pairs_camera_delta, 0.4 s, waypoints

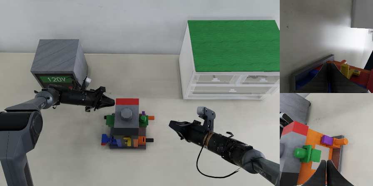R 117 109 780, -67 -25 70, 64 28 72, 0. L -115 37 900, 85 15 51, 50 -51 -70, 0. Camera 865, 0 -51 -86

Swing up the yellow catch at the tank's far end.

R: position x=+8 y=+8 z=+7 rotation rx=-1.0 ry=+1.6 rz=+0.1 | L: position x=+3 y=+1 z=-2 rotation rx=-0.1 ry=+0.6 rz=+0.8
